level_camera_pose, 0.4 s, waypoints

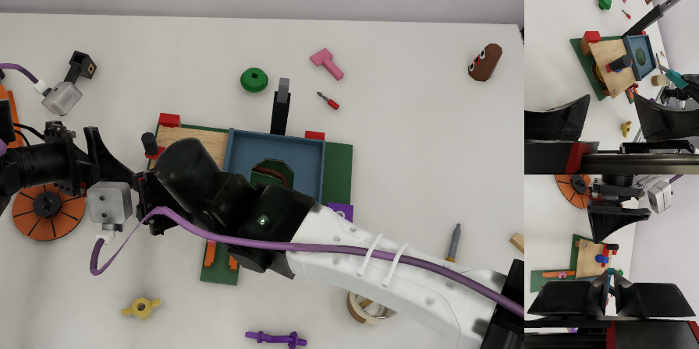R -95 665 333, -61 58 54, -7 -72 69, 13. L -191 755 371, 75 47 47, 66 -61 -44, 91. Camera 863, 4 90 44, 100 -4 0
R476666333439558554493428569013 L452689343575547547566439456091

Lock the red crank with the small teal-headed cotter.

R475666340426559534507457590000 L454690343577544546563439452091
